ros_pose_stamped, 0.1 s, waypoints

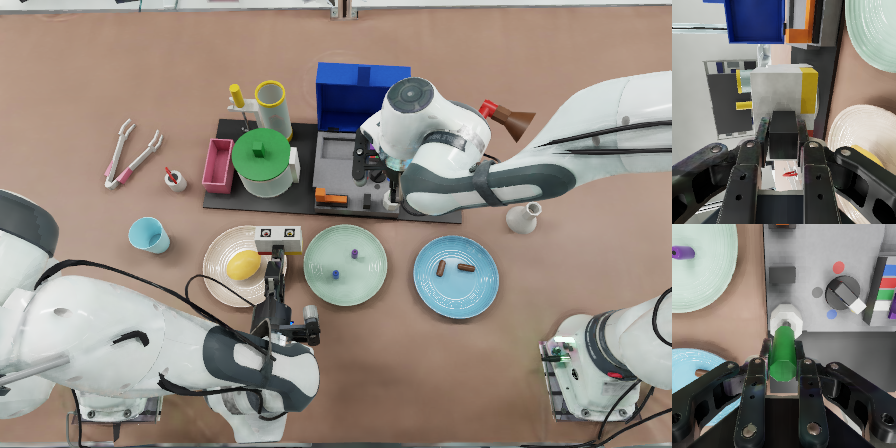R 333 -102 133, 1 -6 -100, 100 -7 1, 22. L 166 159 147, 97 -1 -26, -26 0 -97, 22. Camera -81 26 1034, 34 1 -94, 0 -100 -1
right_pose: {position: {x: 0.3335, y: -0.1025, z: 0.1331}, orientation: {x: 0.731, y: 0.682, z: -0.018, w: 0.026}}
right_gripper: {position: 0.0220}
left_pose: {position: {x: 0.1665, y: 0.1585, z: 0.1475}, orientation: {x: -0.559, y: 0.564, z: -0.433, w: 0.428}}
left_gripper: {position: 0.0223}

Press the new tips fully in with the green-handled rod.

right_pose: {position: {x: 0.3356, y: -0.1015, z: 0.1322}, orientation: {x: 0.731, y: 0.682, z: -0.019, w: 0.024}}
right_gripper: {position: 0.0430}
left_pose: {position: {x: 0.1665, y: 0.1587, z: 0.1474}, orientation: {x: -0.561, y: 0.562, z: -0.433, w: 0.427}}
left_gripper: {position: 0.0002}
